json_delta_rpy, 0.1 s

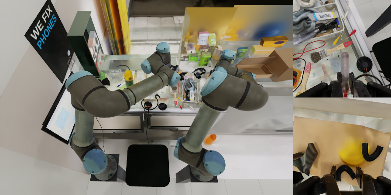R 607 -464 77, 0 0 -100, -99 -12 0, 40. L 533 -98 185, -7 -16 -98, -93 38 0, 16. Camera -140 28 1090, 52 2 -85, 1 -100 -1

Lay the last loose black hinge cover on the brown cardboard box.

{"right": {"position": {"x": -0.7, "y": 0.0, "z": -0.2}, "rotation": {"roll": 0.0, "pitch": 0.1, "yaw": 0.0}, "grip": 0.28}, "left": {"grip": 0.00}}
